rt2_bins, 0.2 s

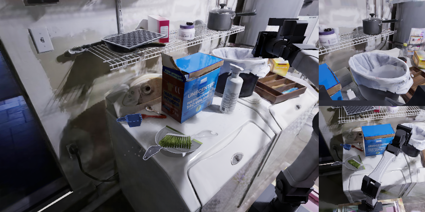R 375 -301 354, 78 -62 -13, -62 -78 0, 50. Camera 17 535 610, 65 -50 -57, -61 -79 1

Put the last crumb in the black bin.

0 125 132 128 129 128 128 84
